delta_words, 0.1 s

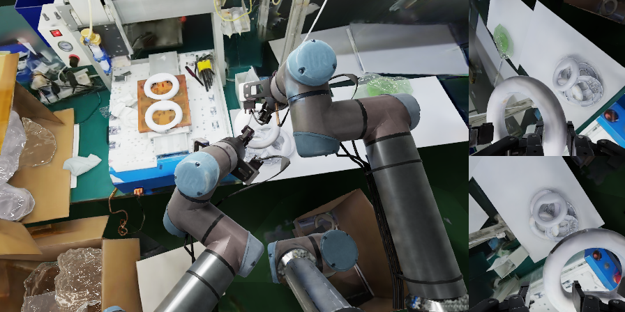R 90 608 443, -14 91 39, -45 29 -84, 51. L 31 666 358, 34 70 62, -54 69 -48, 29. Camera 1033, 0 91 42, 100 0 0

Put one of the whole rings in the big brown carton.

R left 1 up 3 near 1 tipaway 0 open 1 L right 0 tipaway 0 close 29
